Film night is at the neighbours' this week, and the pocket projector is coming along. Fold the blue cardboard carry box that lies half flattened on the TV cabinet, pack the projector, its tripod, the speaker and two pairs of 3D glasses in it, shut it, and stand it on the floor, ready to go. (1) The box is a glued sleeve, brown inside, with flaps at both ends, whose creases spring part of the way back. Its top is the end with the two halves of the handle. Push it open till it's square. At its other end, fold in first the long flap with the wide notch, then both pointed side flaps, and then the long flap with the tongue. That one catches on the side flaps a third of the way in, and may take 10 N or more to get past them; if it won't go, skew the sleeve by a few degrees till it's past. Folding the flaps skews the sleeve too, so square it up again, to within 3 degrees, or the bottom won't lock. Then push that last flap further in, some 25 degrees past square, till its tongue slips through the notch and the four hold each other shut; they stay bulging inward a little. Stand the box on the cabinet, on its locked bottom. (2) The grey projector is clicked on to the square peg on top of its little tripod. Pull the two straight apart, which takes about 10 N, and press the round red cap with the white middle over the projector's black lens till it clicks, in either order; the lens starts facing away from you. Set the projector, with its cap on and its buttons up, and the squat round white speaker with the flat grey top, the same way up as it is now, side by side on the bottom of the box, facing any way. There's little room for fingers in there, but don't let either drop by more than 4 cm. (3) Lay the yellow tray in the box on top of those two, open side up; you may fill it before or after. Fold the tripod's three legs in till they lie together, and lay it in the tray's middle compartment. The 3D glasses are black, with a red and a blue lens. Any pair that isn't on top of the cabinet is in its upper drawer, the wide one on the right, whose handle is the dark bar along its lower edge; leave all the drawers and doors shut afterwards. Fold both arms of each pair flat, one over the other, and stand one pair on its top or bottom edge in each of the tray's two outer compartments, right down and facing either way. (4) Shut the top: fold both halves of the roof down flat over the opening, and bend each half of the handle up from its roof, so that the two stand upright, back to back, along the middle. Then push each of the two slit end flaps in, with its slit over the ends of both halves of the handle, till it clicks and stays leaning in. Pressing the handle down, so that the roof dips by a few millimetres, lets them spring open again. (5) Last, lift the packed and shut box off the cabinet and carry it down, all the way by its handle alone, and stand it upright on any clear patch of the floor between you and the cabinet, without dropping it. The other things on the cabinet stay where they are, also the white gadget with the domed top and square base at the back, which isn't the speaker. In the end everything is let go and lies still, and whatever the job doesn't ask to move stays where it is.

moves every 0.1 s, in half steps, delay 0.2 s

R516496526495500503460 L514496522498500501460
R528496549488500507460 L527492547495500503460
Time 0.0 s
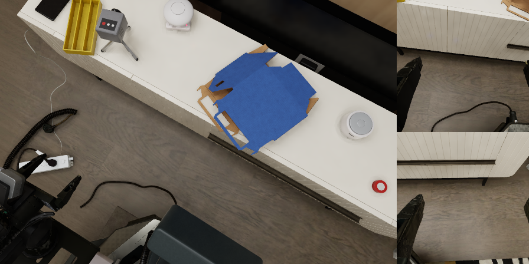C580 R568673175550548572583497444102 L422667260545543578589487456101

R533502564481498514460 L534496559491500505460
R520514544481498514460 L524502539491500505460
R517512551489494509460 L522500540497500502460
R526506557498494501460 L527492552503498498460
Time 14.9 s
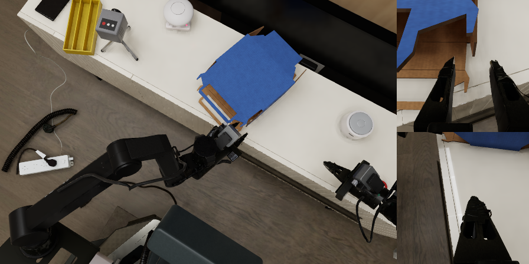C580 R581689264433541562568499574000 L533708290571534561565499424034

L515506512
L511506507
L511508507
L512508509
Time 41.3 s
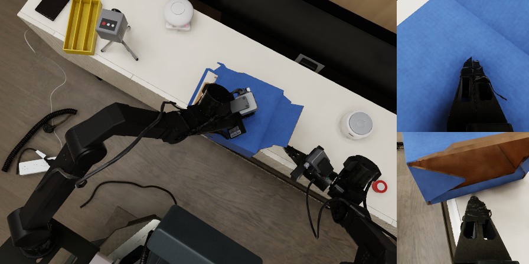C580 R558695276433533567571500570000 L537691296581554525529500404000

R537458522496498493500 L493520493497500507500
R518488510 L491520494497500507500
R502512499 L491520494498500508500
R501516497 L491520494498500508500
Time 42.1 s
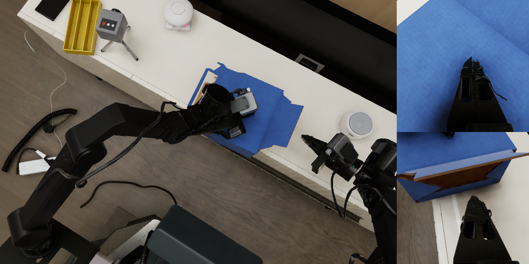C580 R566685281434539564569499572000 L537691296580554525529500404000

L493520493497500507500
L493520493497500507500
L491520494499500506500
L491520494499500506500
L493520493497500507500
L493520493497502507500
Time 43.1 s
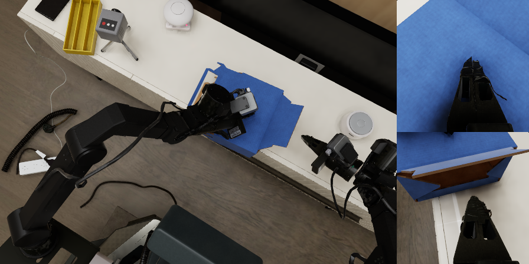C580 R566686281434539564569499572000 L537691296581554525529500404000

R454426533496508486500 L491520494497500507500
R450476526496500490500 L491520494497500507500
R453516519495494496500 L493520493497500507500
R481554507494490499500 L493520493497500507500
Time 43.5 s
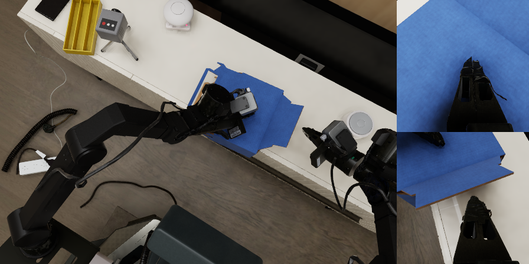C580 R563677285445552565575498566000 L537691296581554525529500404000

R504576495494486499500 L493520493497502507500
R515584491498486504500 L491520494498500508500
R519584493500490507500 L491520494499500506500
R508580498502492508500 L493520493499500506500
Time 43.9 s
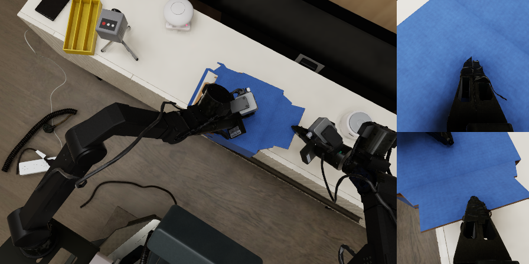C580 R560684286441554560570497572000 L537691296581554525529500404000

R497572502505494509500 L493520493497502507500
R483560506507498512500 L493520493497502507500
R474554507509500515500 L491520494497500507500
R464546510512498519500 L493520493499500506500
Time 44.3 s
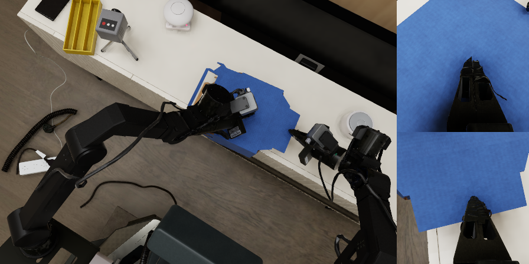C580 R561696286435548559566497575000 L537691296581554525529500404000

R456538513512498519500 L493520493499502506500
R447530516513498520500 L493520493497502507500
R439522516515498521500 L493520493497502507500
R438508517514496519500 L493520493497502507500
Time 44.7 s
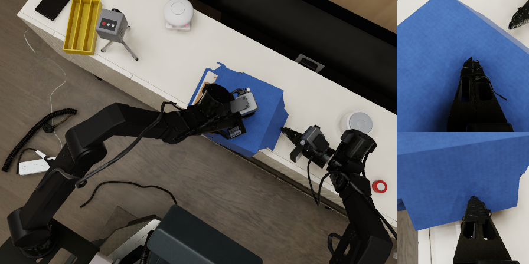C580 R557702289431534563567498574000 L537691296581554525529500404000

R438496517512496516500 L493520493499502506500
R439484516510496513500 L493520493499500506500
R443476514509494511500 L491520494497500507500
R451478509507492507500 L494520490497502507500
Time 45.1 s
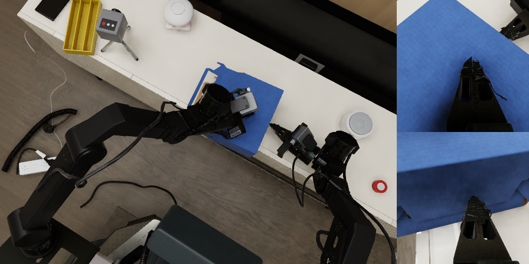C580 R550704293429523566568499573000 L537691296580554525529500404000

R457482503506492506500 L497520488496504505500
R463484501505492504500 L499520487496504505500
R465484500503492505500 L499520487496502505500
R487484490503492505500 L499520487
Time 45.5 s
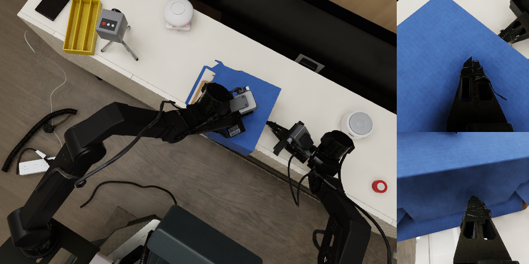C580 R547703294429519568569499573000 L537691297580554526530501405000

R510484478503492505500 L498520485
R530488472502494503500 L498520485
R546492476 L498520485
R552496482 L499520487
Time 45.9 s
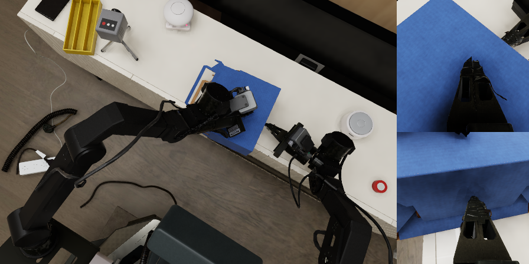C580 R547702292425516564565500576000 L536691298580555526530501405000

R540498489 L498520485
R534500491 L498520485
R531500490 L499520487
R531500490 L499520487
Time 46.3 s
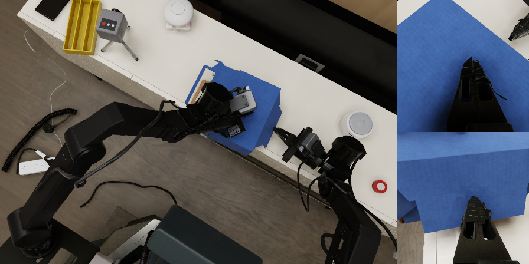C580 R552701289425516564565499576000 L536691298580555526530501405000

R531500490 L498520485
R530498491 L498520485
R528498492 L499520487
R528498492 L499520487
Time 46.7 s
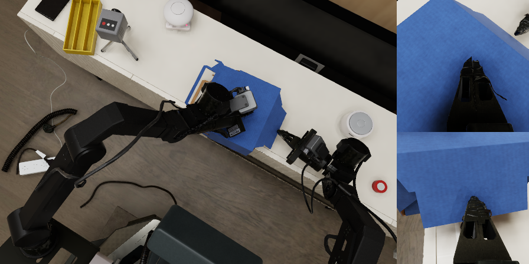C580 R555701287424515564564499577000 L536691298580555526530501405000

R526498493 L498518485
R521498496 L498520485
R515498498 L499520487
R513498499 L499520487
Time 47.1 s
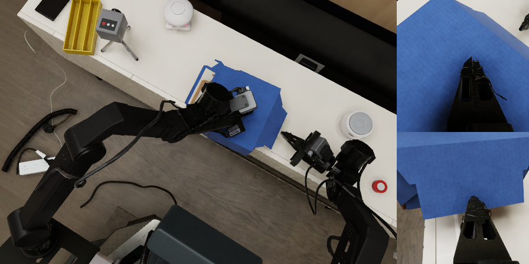C580 R557701286425516564564499576000 L536691298580555526530501405000

R513498499 L498520485
R513498499 L498520485
R510498501 L499520487
R504500500 L499520487
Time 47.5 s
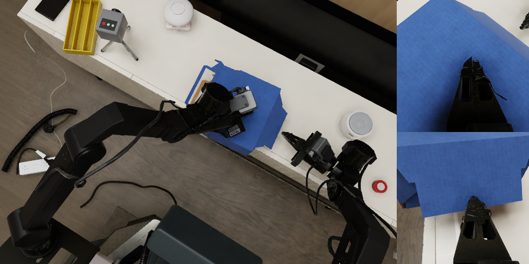C580 R558701286425516564565499576000 L536691298580555526530501405000

L498520485
L498520485
L499520487
L499518487
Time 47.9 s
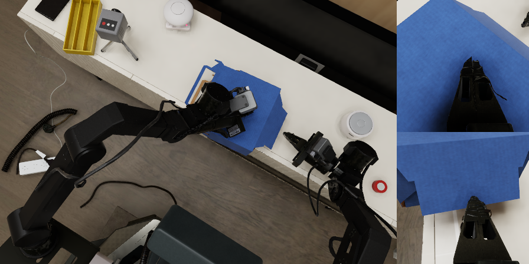C580 R559701286425516564565499576000 L536691298580555526530501405000

L498520485
L498520485
L499524487
L499530487
R489506509498502497500 L498530485
R477514516496502493500 L498528485498504504500
R467516518 L497528483496504505500
R458516519499500498500 L497528483496504505500
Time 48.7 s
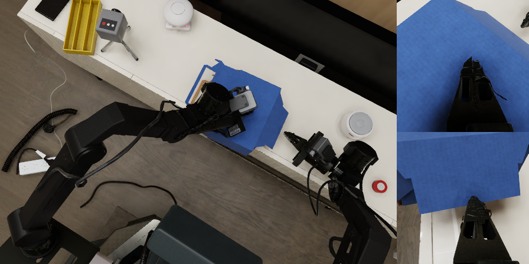C580 R559702287427519566567499574000 L537691298580554526531501405000

R457524517 L497528483497504507500
R453526515 L497528483497504507500
R450524514499496506500 L497528483495504508500
R448520515500496507500 L497528483495502508500
